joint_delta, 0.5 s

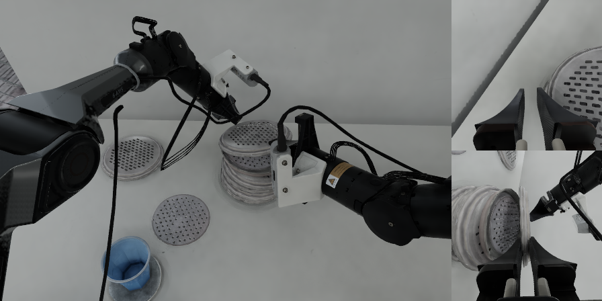R joints 33 97 -37 0 -35 -91, 375 -62 150, 81 50 -32, 27 17 95, 12. L joints -18 131 -118 -32 54 50, 513 23 122, 33 -53 -78, -85 -53 0, 16. Camera 23 48 496, 70 -3 -71, -1 -100 3

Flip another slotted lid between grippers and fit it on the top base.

R501513505502467498488 L500502528480471529501
